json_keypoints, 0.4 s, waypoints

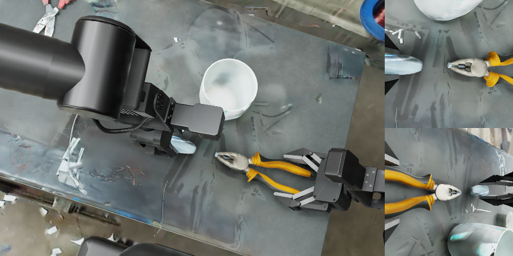R 349 -137 27, -2 74 -67, 100 2 0, 68. L 342 84 34, 2 -34 -94, -100 -9 1, 26. Camera 148 50 860, 27 1 -96, 31 -95 8
{"right": {"points": [351.3, -226.1, 107.3, 305.4, -137.7, 27.2, 393.3, -136.1, 26.8]}, "left": {"points": [338.6, 124.9, 146.7, 318.6, 82.2, 34.0, 364.5, 86.2, 33.8]}}

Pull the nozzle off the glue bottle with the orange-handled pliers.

{"right": {"points": [358.6, -222.8, 130.7, 331.4, -135.5, 49.1, 381.4, -134.5, 48.8]}, "left": {"points": [358.5, 157.8, 160.6, 351.8, 116.4, 47.8, 371.7, 118.1, 47.7]}}
